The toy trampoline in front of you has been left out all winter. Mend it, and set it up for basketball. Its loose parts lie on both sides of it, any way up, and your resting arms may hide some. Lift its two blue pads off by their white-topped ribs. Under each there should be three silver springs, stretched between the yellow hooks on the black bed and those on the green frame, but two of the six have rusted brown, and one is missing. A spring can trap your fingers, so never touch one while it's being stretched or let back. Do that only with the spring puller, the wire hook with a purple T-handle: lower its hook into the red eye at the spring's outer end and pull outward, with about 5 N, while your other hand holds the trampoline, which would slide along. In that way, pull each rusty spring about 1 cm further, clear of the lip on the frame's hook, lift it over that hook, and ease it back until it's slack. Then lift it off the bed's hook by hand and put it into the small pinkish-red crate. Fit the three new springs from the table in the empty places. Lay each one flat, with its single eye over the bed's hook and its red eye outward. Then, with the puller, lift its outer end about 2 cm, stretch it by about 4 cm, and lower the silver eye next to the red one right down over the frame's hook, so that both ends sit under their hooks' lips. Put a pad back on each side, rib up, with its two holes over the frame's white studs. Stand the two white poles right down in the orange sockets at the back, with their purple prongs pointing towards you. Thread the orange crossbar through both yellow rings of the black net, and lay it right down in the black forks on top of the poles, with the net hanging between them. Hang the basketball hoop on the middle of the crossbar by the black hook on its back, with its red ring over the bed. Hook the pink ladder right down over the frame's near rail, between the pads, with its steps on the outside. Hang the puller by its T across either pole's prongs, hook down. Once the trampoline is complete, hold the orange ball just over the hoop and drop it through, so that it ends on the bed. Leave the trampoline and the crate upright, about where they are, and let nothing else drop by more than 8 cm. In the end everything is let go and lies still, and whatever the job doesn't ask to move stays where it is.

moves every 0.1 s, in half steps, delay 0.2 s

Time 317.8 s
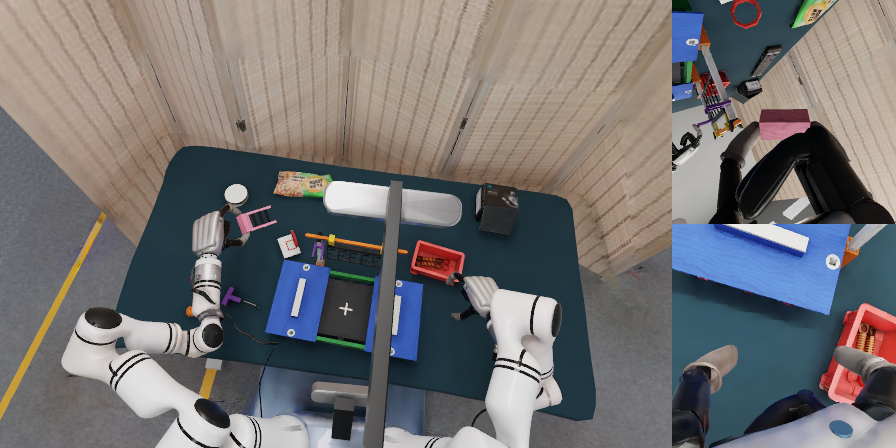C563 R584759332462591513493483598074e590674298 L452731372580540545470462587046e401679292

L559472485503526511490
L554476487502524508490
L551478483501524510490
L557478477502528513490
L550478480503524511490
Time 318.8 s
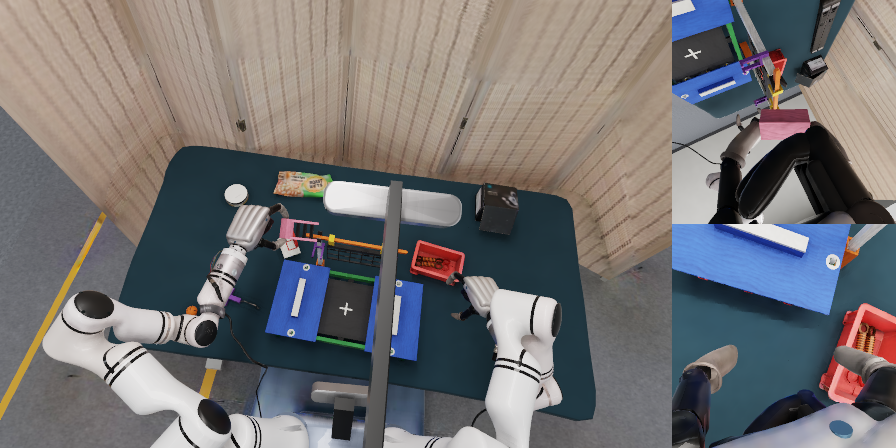C563 R584759332462591513493483598074e590674298 L477721363584553513514457589046e405663293

L542492471503522511490
L538496469503522511490
L546500459504528514490
L539498467503522511490
L536502465503522511490
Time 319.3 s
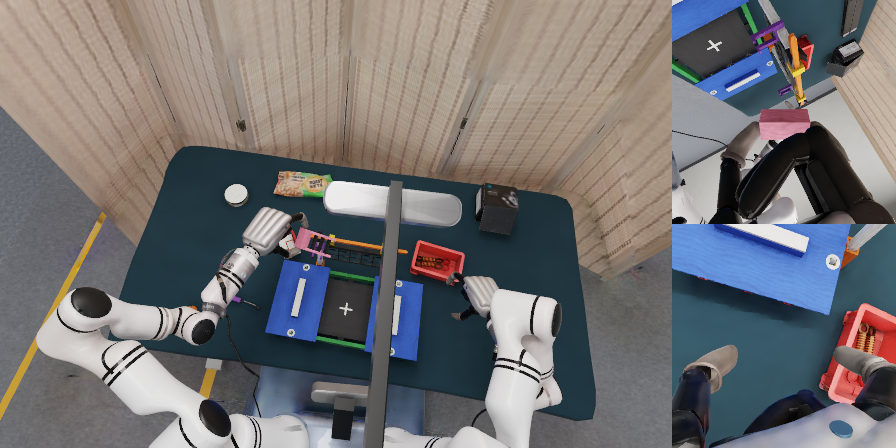C563 R584759332462591513493483598074e590674298 L489720354579562496537458583046e406658293

L542508455503528515490
L531506465501520510490
L530510464503520511490
L535520453504528514490
L530514464503522511490
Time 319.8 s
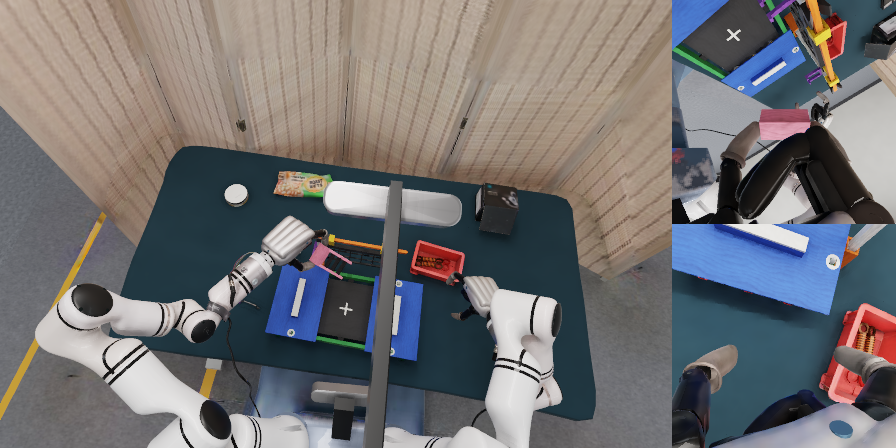C563 R584759332462591513493483598074e590674298 L497721345570569483556461573046e409654294

L523520467505520512490
L530528455506526515490
L523524463503520511490
L520528465503520511490
L523538455506526515490
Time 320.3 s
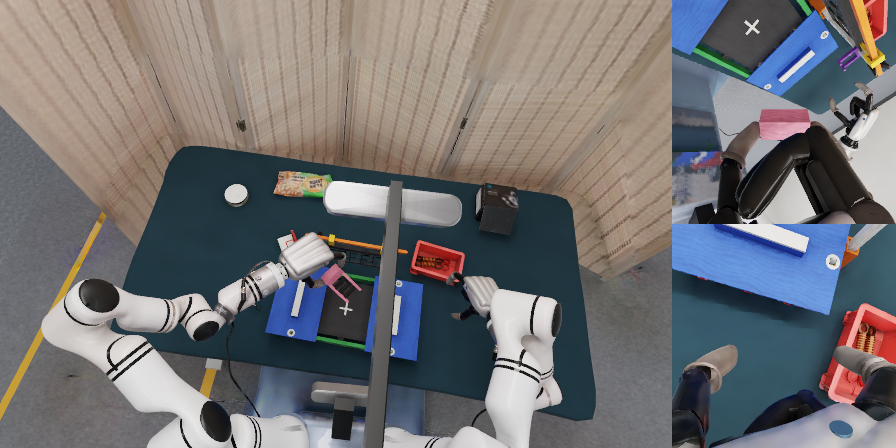C563 R584759332462591513493483598074e590674298 L504726335558577472574465558046e411654296

L521530463503522511490
L517534466503520511490
L517548461507524516490
L515540465505522512490
L513542468503520511490
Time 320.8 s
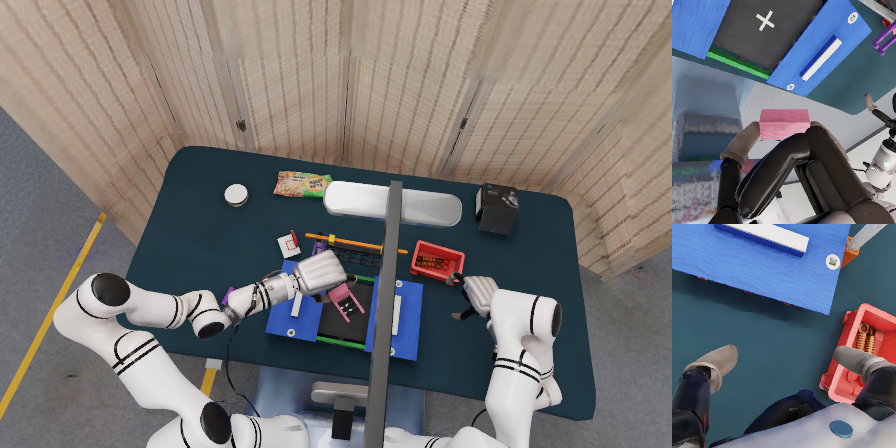C563 R584759332462591513493483598074e590674298 L509735325542584466587473540046e414656299

L511554465507524513490
L510548466505522512490
L506548473507520513490e527516522
L507558472508524514490
L507554472506522510490
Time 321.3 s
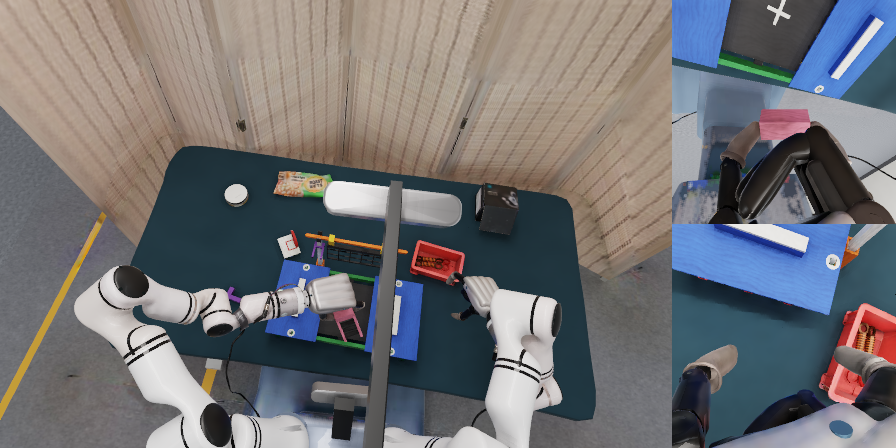C563 R584759332462591513493483598074e590674298 L511746318527589464595480523046e418661304

L502556476507520511490
L499564477508522514490
L501556478507520513490
L500552484507520511490
L498550487508518509490
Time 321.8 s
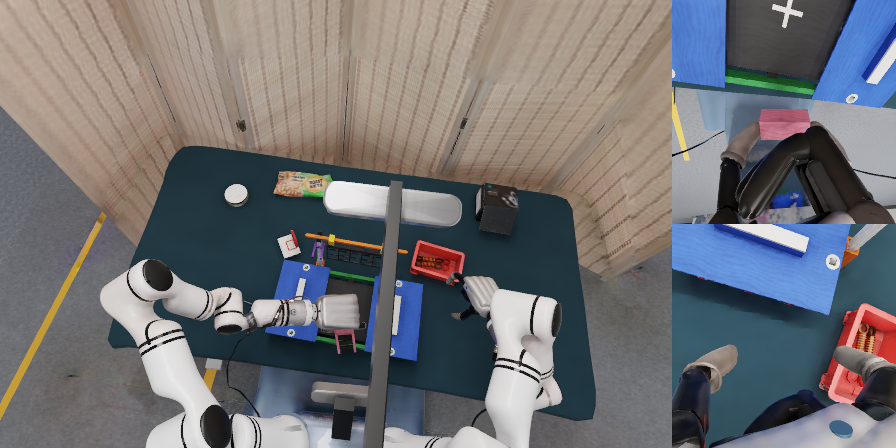C563 R584759332462591513493483598074e590674298 L512761312510594467599490503046e425667309

L495546488507516508490
L497536489505512507490
L498524495504508505490
L498520495502506504490
L498520496502506504490
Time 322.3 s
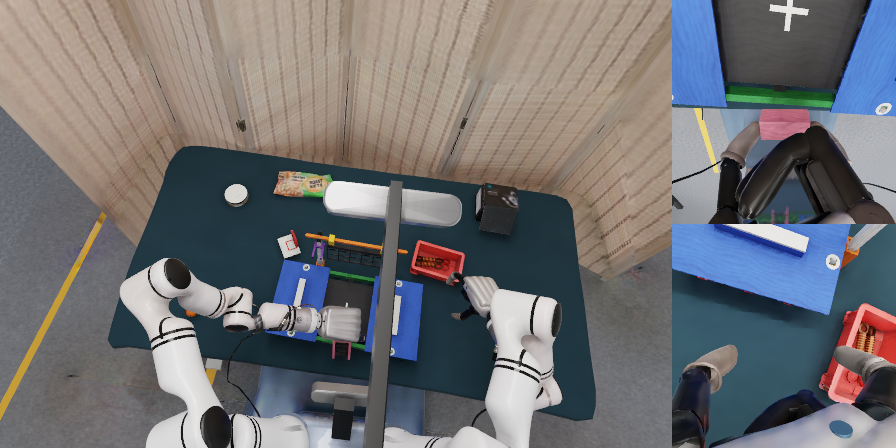C563 R584759332462591513493483598074e590674298 L511771310500596472600497491046e430672312

L498518496502506504490
L499516497502506504490
L499516497501506503490
L498516496501506503490
L498514496503506502490
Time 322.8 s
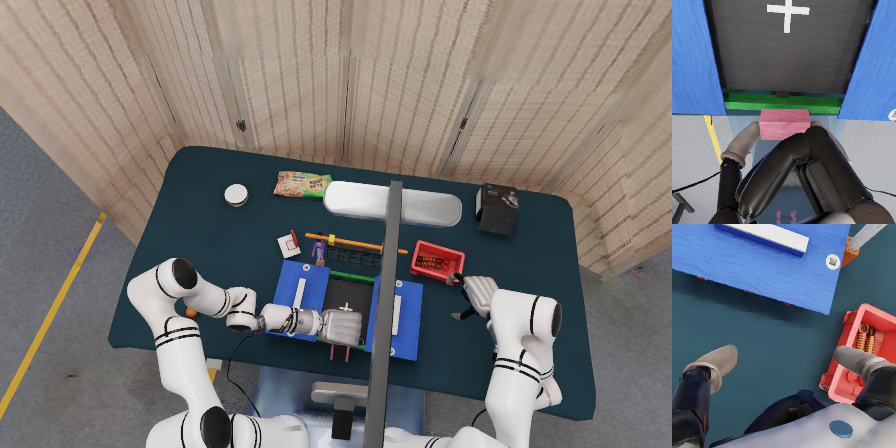C563 R584759332462591513493483598074e590674298 L511774309496596473599500486046e431674313

L499508497
L500504500
hold
hold
hold
